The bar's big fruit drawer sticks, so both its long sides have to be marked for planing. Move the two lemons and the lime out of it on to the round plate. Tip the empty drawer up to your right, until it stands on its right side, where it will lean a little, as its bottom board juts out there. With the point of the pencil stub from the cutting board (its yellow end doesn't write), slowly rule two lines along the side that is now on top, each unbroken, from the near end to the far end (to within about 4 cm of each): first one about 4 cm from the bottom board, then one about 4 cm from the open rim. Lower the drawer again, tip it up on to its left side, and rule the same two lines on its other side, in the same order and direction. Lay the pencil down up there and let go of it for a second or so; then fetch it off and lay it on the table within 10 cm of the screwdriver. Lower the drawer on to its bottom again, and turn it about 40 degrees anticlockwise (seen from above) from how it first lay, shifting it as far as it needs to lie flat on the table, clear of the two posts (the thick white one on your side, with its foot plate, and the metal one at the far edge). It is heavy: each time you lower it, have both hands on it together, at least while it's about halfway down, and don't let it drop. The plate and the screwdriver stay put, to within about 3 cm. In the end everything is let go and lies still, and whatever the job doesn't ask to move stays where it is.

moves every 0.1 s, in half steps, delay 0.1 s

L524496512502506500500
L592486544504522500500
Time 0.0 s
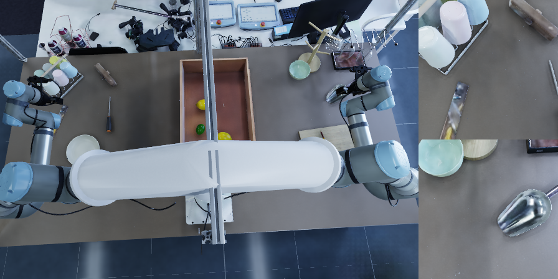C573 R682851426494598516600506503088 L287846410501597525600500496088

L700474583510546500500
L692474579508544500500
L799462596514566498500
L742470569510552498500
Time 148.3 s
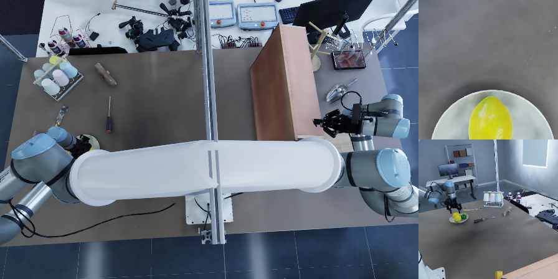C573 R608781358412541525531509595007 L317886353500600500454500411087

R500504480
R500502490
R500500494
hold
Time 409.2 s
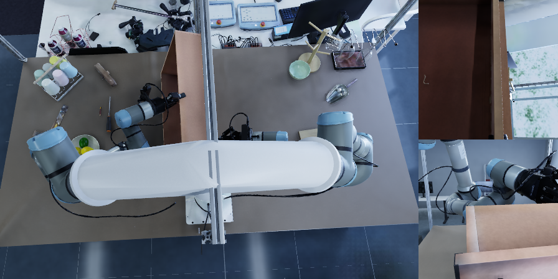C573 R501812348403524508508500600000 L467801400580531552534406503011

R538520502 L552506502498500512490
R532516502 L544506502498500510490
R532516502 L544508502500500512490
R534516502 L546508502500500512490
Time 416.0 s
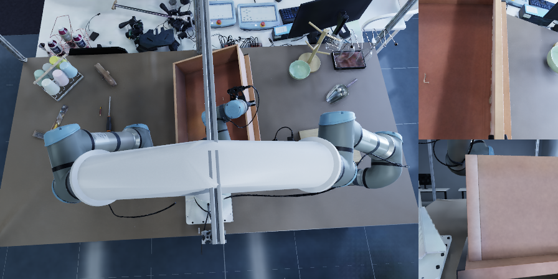C573 R566872354403524508508500600000 L545844407528584547593464509010

R552516494 L518518500500500506490
R548516494 L518516500500500506490
R548512494 L520522500500500508490
R550508494 L524526500498500510490
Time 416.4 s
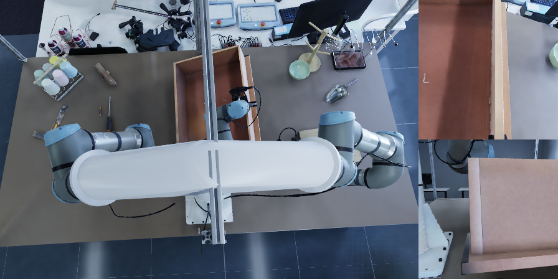C573 R571874353403524508508500600000 L547846407526585547594466509011

R550504492 L526532500498500512490
R552502492 L528534500498500512490
R554500492 L528536502500500512490
R554500494 L528538502500500512490
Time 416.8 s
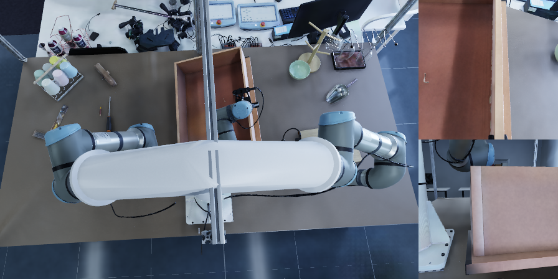C573 R577875353403524508508500600000 L549850407522586546595471509011

R554500494 L530538502500500514490
R550500494 L528536502500500512490
R546496496 L526536502500500512490
R542494496 L526536500500502512490
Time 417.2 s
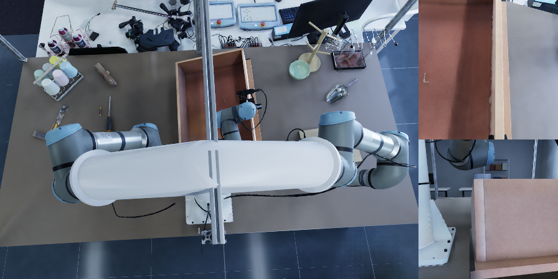C573 R582875352403524508508500600000 L552855408517587546597476510011

R540490496 L526538500500502512490
R540488496 L526538500498502512490
R538486496 L526540500498500514490
R538484496 L526540500498500514490
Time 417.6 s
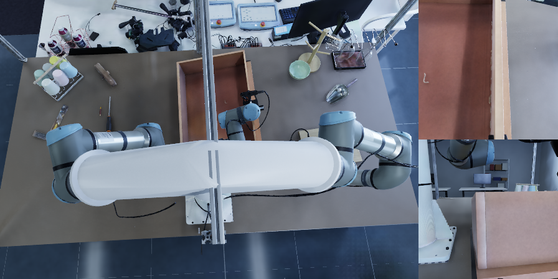C573 R587874352403524508508500600000 L555860408513588545598481509010

R538484496 L526540502500500514490
R534484496 L524536500500500512490
R528476496 L522534500500500510490
R524468496 L522532500500500510490
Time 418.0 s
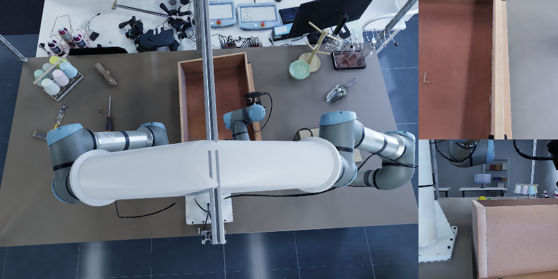C573 R591872352403524508508500600000 L557865408508589545599487510010

R520462496 L520532500500500510490
R518458496 L520530500500502510490
R518458496 L518528500500502510490
R516460498 L518526500500502508490
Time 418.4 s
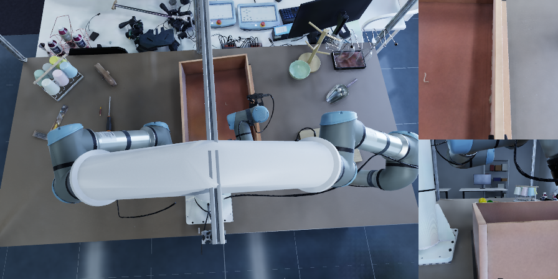C573 R593868351403524508508500600000 L559870408504590544599491510010

R514464498 L516524500500500508490
R512472498 L514518500500500506490
R510474498500500498540 L512512500
R508476498500500498540 L510508500
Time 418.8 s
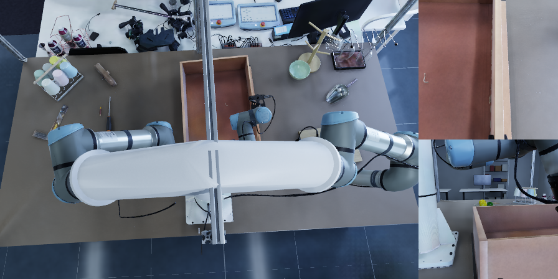C573 R594864351403524508508500600000 L560873409501590544599494510011

R506476498500500498540 L510506500500500504490
R506476498500500500540 L510504500
R504478498500500500537 L510504500
R504480498500500500522 L508502500
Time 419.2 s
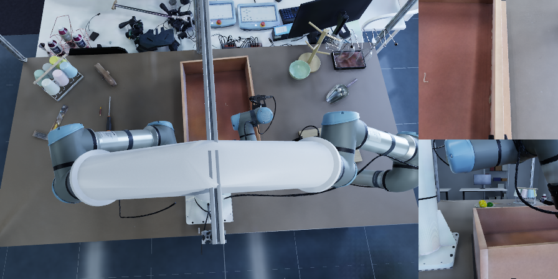C573 R595861351403524508508500600034 L561875409499590544599496510011

R504482498500500500510 L508502500
R504482498500500500510 L508500500
R504484500 L508500500
R504486500 L508500500500500502490
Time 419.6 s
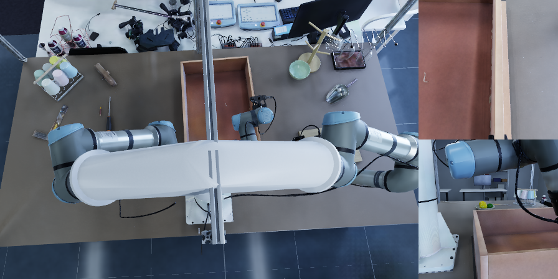C573 R595859351403524508508500600050 L561876409499590544599496510011

R504488500 L508498500
R504488498 L508498500
R504490498 L508498500
R504492498 L508496498
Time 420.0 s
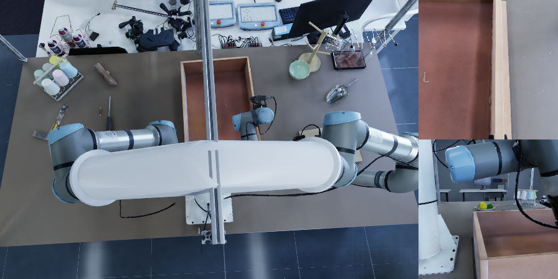C573 R595857351403524508508500600050 L561876409498590544599497510011

R504494498 L508498498
R504496498 L508498498
R504498498 L508500500500502502490
R504498498 L508500500
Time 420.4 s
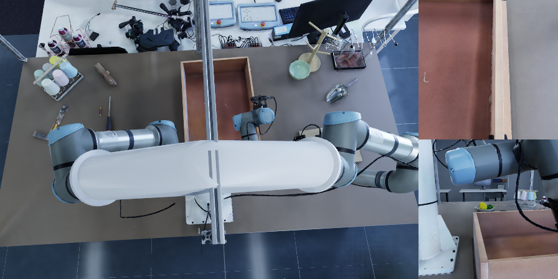C573 R595857351403524508508500600050 L561877409498590544599498510010

L508500500
L508500498
L508500500
L508500500
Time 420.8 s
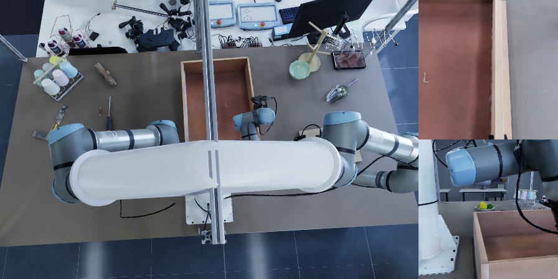C573 R596857351403524508508500600050 L562878409497590543600499509010

L508500500
L508498498
L508498498
L506498498
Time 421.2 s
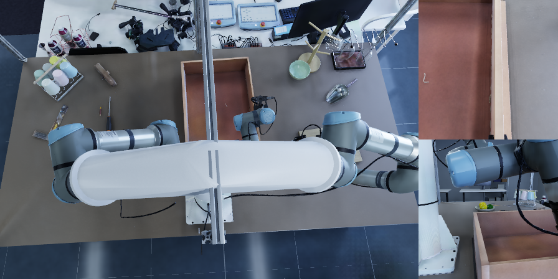C573 R596856351403524508508500600050 L562878409497590543600499509011

L506498498
L506498498
L506498498
L506496498
L504496498
L504496498
L504496498
L504496498
L504496498
L504496496
L504498498
L502500498
hold
L502502500
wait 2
L502502500500500500538
L500502498500500500538
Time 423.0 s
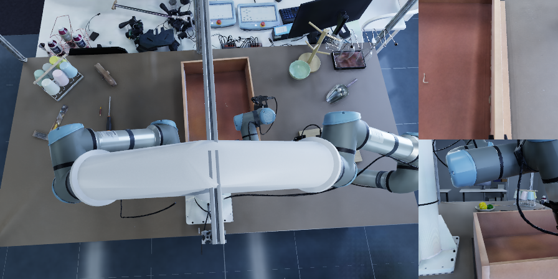C573 R596857351403524508508500600050 L562878409497590544600499509010

L500502498500500502538
L500502500500500502538
L498504498500500502527
L498506496498500502513
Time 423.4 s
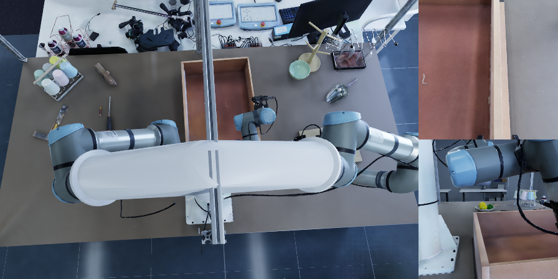C573 R596857351403524508508500600050 L562878409497590544600499509042

L498504496
L500502496
hold
hold
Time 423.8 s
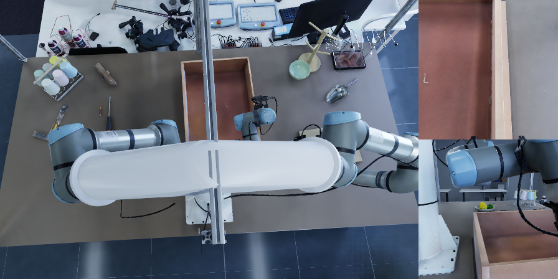C573 R596857351403524508508500600050 L562878409496590543600500509048

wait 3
L502488496
L502478490
L502468486
L502464482
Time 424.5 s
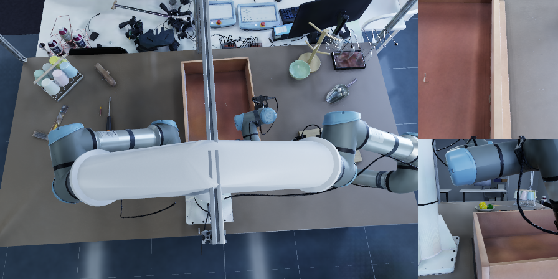C573 R596857351403524508508500600050 L563876408497590543600499509048

L498474484
L498474484
L498472482
L498468480
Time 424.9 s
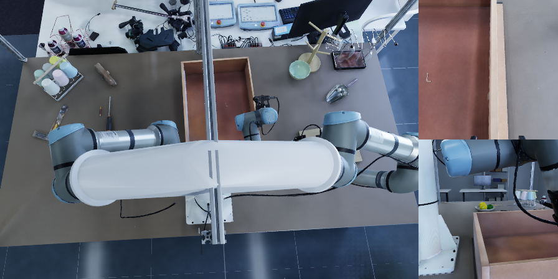C573 R596857351403524508508500600050 L563872406497590543600499509048

L498464480
L496472484
L496482488
L496492494
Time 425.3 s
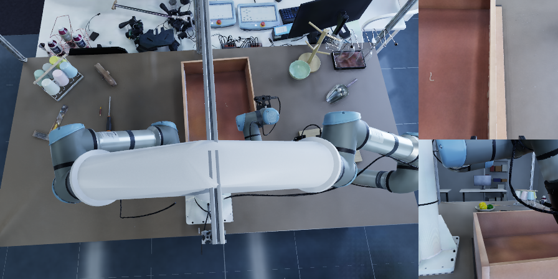C573 R596857351403524508508500600050 L564868404497590543600499509048

L496500496
L496504498
L496506500
L496504500
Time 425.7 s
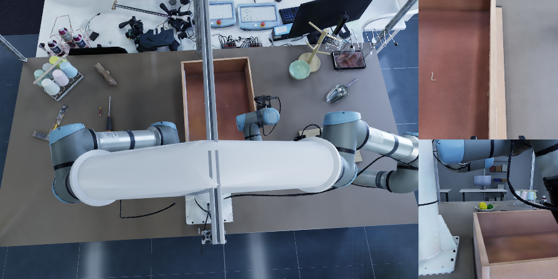C573 R596857351403524508508500600050 L564867404496590543600500509048

L498504500
hold
hold
hold
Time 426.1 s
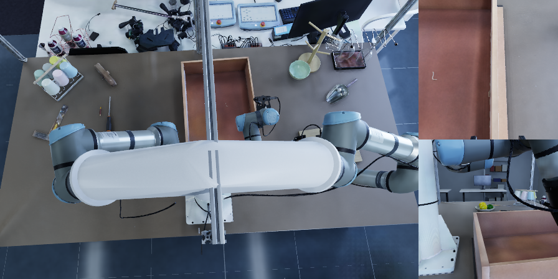C573 R596857351403524508508500600050 L563867404496590543600500509048

hold
L490492514500500498500
L464474546496498494500
L426442590490498488500
L379402631486498482500
L341364655482500476500
L365382625486500480500
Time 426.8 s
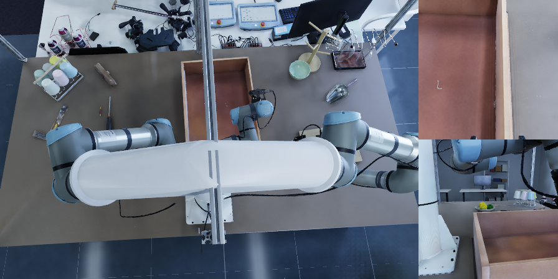C573 R596857351403524508508500600050 L556862412500592540599496510048

L347360619486502476500
L341350603486504474500
L342346587488506474500
L366366565490506478500
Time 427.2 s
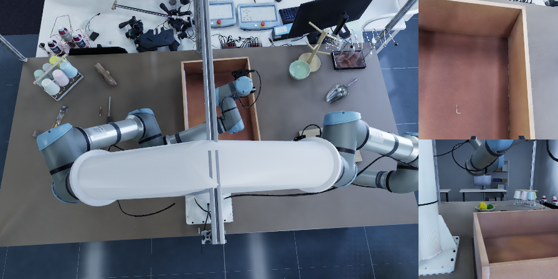C573 R596857351403524508508500600050 L538846427509594534599487510048

L404404541494506486500
L442440524496504492500
L468466512
L484482506
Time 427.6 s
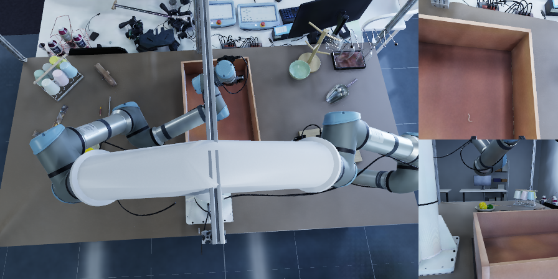C573 R596857351403524508508500600050 L525833433517594531598480509048

L492490504
L494492504
L496494502
L498496502
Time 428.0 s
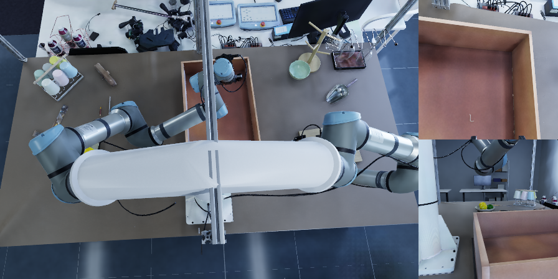C573 R596857351403524508508500600050 L524832434517594530597479508048

hold
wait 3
L474522498498500502500
L402574491488502510500
L302636479474504520500
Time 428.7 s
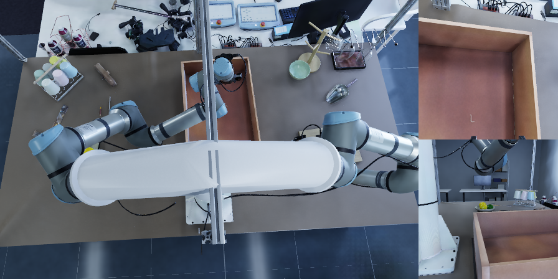C573 R596856351403524508508500600050 L522832434517594530598480508048

L314624481476504520500
L242656461464506524500
L298616467472504518500
L250628447464504520500
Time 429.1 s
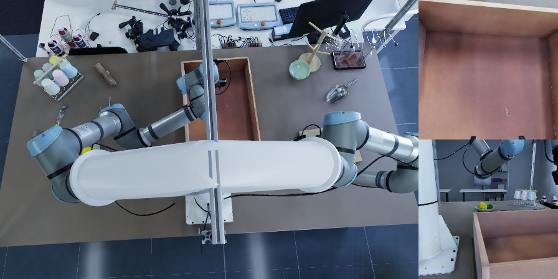C573 R596856351403524508508500600050 L500848432509598520599489508048

L308594457474502514500
L286594443470502514500
L314576447474500512500
L362554457480500508500
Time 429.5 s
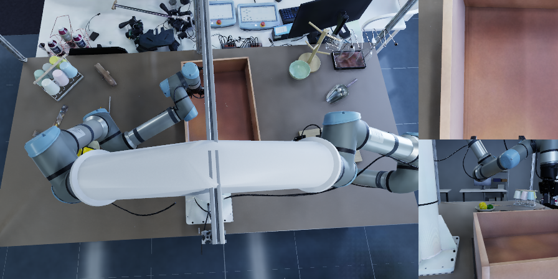C573 R596856351403524508508500600050 L474861426503600507600497508048

L410534472486500506500
L450518484492500502500
L476508492
L488504496
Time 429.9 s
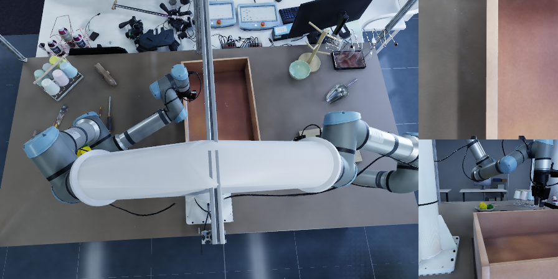C573 R596856351403524508508500600050 L461866422500600500600500508048

L494502498
L498500498
hold
hold
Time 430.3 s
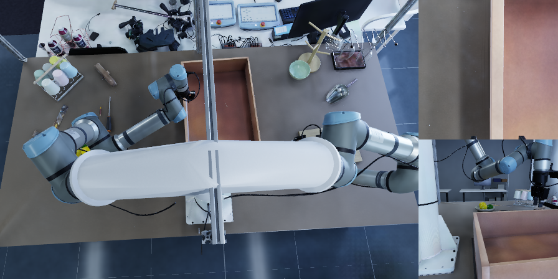C573 R596856351403524508508500600050 L459866422500600500600500508048

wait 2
R498500502
R490502506498502496500
R480504514498502492500
R468508522498504488500
R456508532496504482500
R446508542494506478500
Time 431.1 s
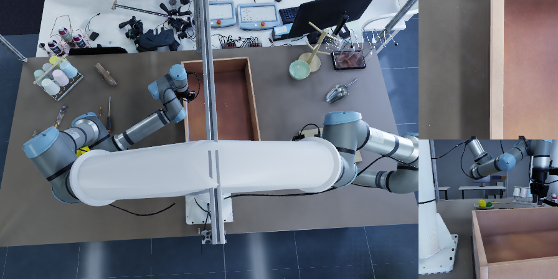C573 R594857352404527508509500600050 L459866422500600500600500508048

R438506552494508474500
R432502560492510470500
R432498568490514466500
R434490574486516464500
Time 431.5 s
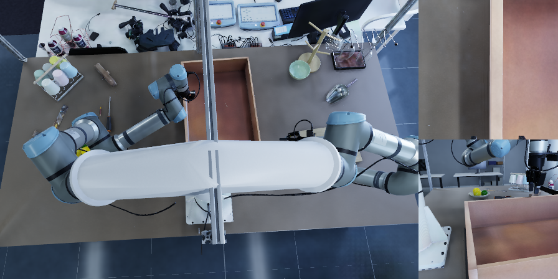C573 R587858358408537510512502599050 L459866422500600500600500508048

R438482578484518462500
R446472580482522462500
R454462580480524462500
R464452578478526464500
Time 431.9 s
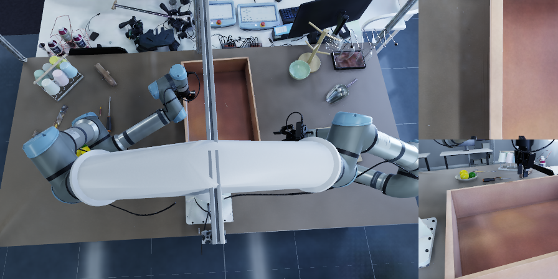C573 R579857367416552514519505598050 L459866422500600500600500508048

R472442572476528464500
R482434566476530466500
R490426556476530468500
R498422548476532472500
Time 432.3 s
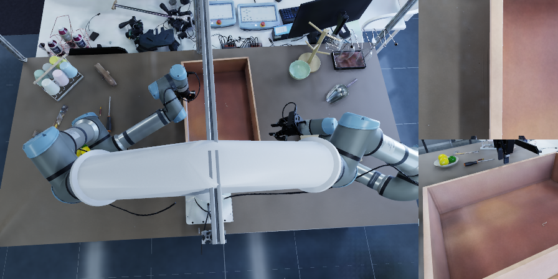C573 R576850375427566517531510594050 L460866422500600500600500508048

R506420538476532474500
R510422528476530478500
R512424520478528480500
R514430512480526484500
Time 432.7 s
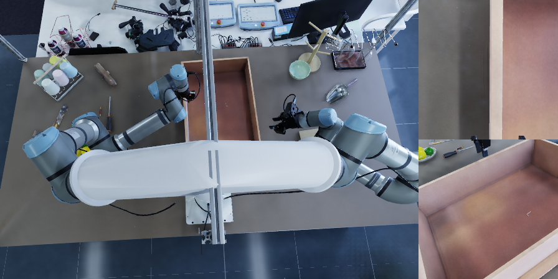C573 R576840381438576519546516587050 L460866422500600500600500508048

R512438508482522486500
R512450504486518490500
R508462502490514494500
R504476500494508496500
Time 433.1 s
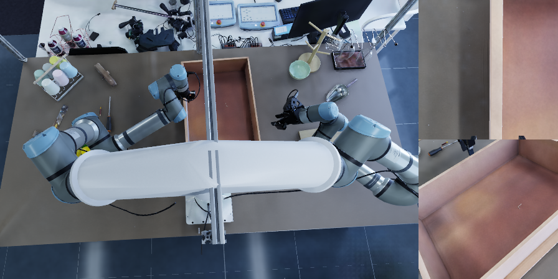C573 R578834382444581519554519582050 L460866422500600500600500508048

R502486500496506498500
R500492502
R500496502
hold
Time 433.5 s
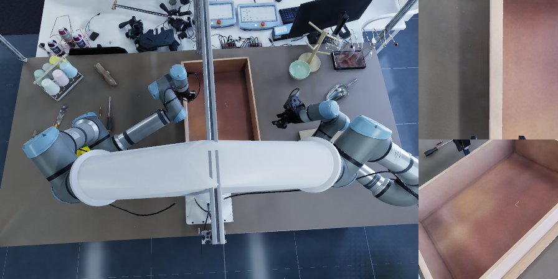C573 R578832381446582518557520580050 L460866422500600500600500508048

hold
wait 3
R498504504
R496518516496506496500
R492540534488516492500
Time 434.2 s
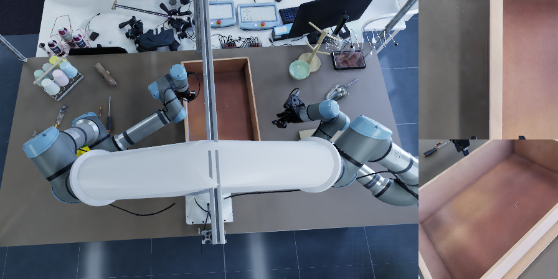C573 R578832382446582519557520580050 L460866422500600500600500508048

R486566556480526486500
R480588576474538480500
R471606592468546474500
R465618600464554468500
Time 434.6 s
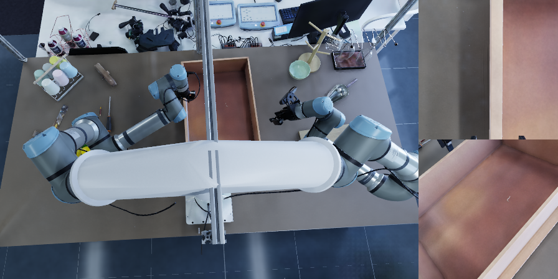C573 R577838388451586518565522572050 L460866422500600500600500508048

R459622602462560464500
R453618600460564460500
R450608592462566458500
R446594580464566458500
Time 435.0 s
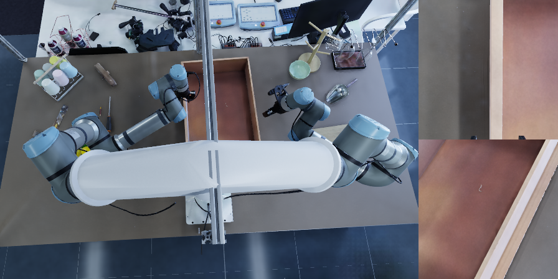C573 R572852400468594514583521551050 L459866422500600500600500508048

R446578566468564458500
R448560552472558460500
R452544538476550464500
R460530526482542470500
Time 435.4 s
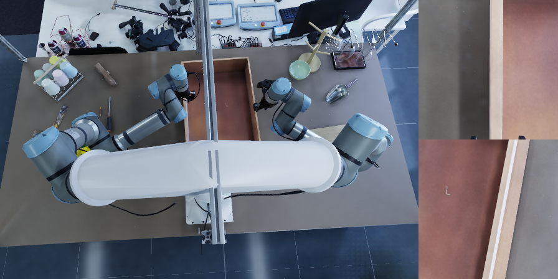C573 R565863410490599505597509522050 L459866422500600500600500508048

R470520516486530476500
R480512510492520484500
R488508504494512490500
R494506502498506494500
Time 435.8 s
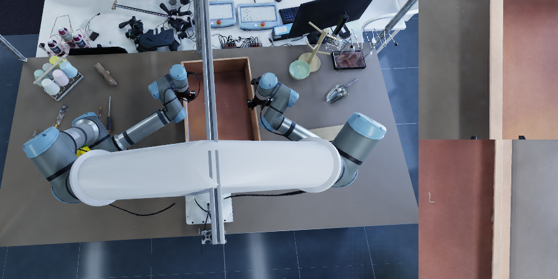C573 R561865412498600501599502510050 L459866422500600500600500508048

R498504500
R500504498
R500504498
R500504498
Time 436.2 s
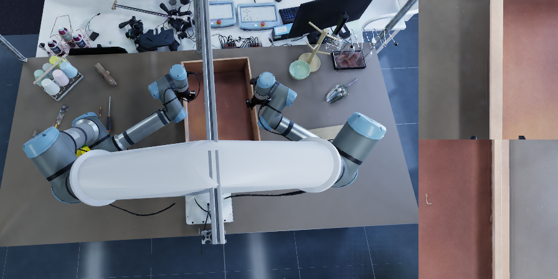C573 R561865412500600500600500508050 L459866422500600500600500508048

hold
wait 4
R500510500 L500510502
R500520498 L500520502
R502528498 L500528502
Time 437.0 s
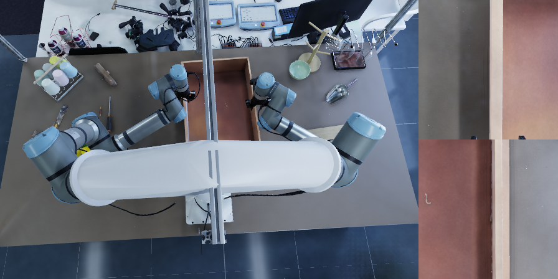C573 R561866412500600500600500508050 L460866422500600500600500508048

R502532498 L498534502
R502534498 L498534500
R502532498 L498532500
R502530498 L500530500
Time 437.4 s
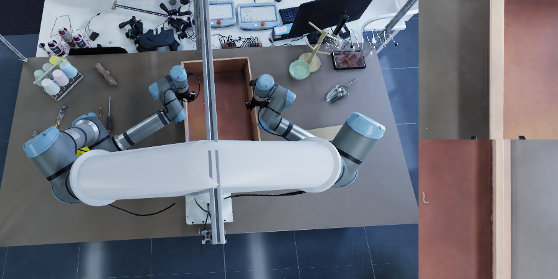C573 R561869412500600500600500508050 L459870422500600500600500508048

R502528498 L500528500
R502526498 L500526500
R502524500 L500524500
R502522500 L500524498
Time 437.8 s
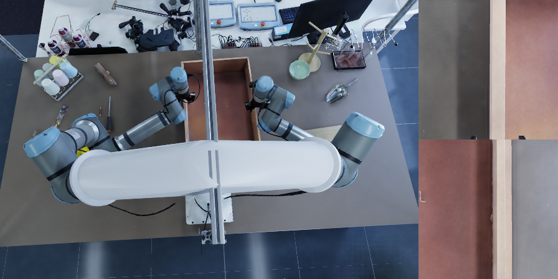C573 R561873411500600500600500508050 L459873422500600500600500508048

R502518500 L500522498
R502516500 L500520498
R502512500 L500514498
R502512500 L500514498
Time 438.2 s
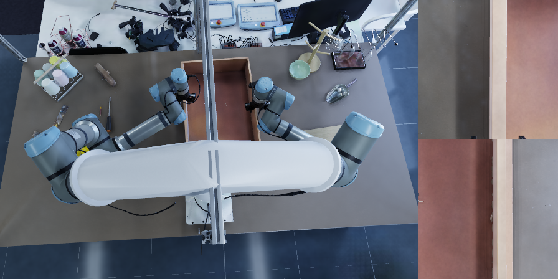C573 R561875411500600500600500508050 L459875422500600500600500508048

R502512498 L500512500
R502512498 L500512500
R502510498 L500512500
R502510500 L500512498
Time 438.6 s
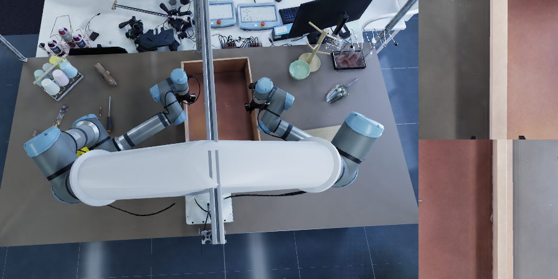C573 R561876411500600500600500508050 L459876422500600500600500508048

R502510500 L500512498
R502510500 L500512498
R502508500 L500512498
R502508500 L500510498
